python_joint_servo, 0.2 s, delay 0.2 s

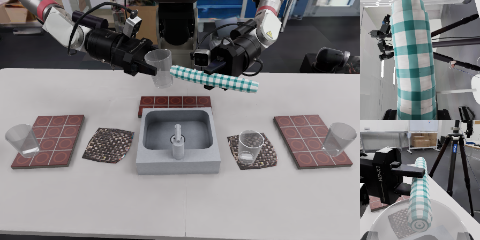R joints -17 -60 48 -116 3 -19 -57, 260 -34 269, 36 93 -11, 93 -37 0, 66. L joints 10 25 -17 -114 -41 -22 133, 309 98 261, 77 -64 -2, 3 6 -100, 32. Camera 811 32 600, -72 -1 -69, -2 100 0
right.servo_j([-0.305, -1.040, 0.839, -2.023, 0.054, -0.327, -0.988])
right.gripper.move(0.066)
left.servo_j([0.178, 0.440, -0.296, -1.983, -0.711, -0.381, 2.315])
left.gripper.move(0.032)

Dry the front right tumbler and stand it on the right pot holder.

right.servo_j([-0.304, -1.067, 0.827, -2.071, 0.044, -0.299, -0.974])
right.gripper.move(0.025)
left.servo_j([0.174, 0.434, -0.299, -1.969, -0.762, -0.365, 2.362])
left.gripper.move(0.000)
